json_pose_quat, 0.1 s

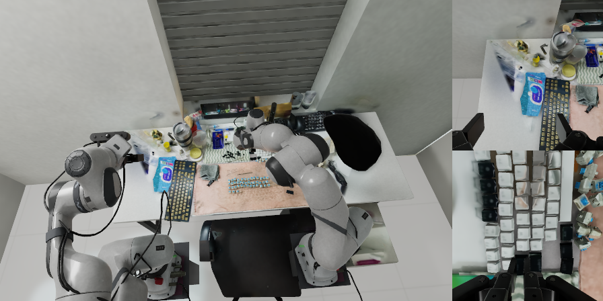R 589 -139 19, -1 -1 -100, -100 5 1, 11. L 349 410 458, 48 1 -88, -1 -100 -1, 88. Camera -110 40 1320, 47 -2 -88, -7 -100 -2
{"right": {"position": [0.589, -0.139, 0.019], "rotation": [0.007, 0.691, -0.723, 0.001], "gripper": 0.011}, "left": {"position": [0.349, 0.410, 0.458], "rotation": [0.004, -0.968, 0.004, -0.249], "gripper": 0.088}}

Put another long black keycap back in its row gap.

{"right": {"position": [0.588, -0.139, 0.019], "rotation": [0.002, 0.691, -0.723, 0.000], "gripper": 0.026}}
